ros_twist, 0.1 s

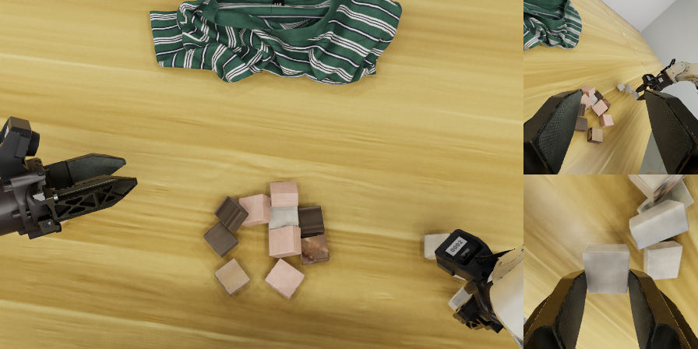R 230 -226 46, 0 5 -100, 80 -60 -3, 29. L 276 144 176, 49 -85 -18, -54 -46 70, 50. Camera 93 -19 774, 32 5 -95, 16 -99 0

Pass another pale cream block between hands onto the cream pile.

right_twist: {linear: {x: 0.004, y: -0.002, z: -0.049}, angular: {x: 0.02, y: 0.00, z: 0.05}}
right_gripper: {position: 0.000}
left_twist: {linear: {x: 0.000, y: 0.000, z: 0.000}, angular: {x: 0.00, y: 0.00, z: 0.00}}
left_gripper: {position: 0.050}
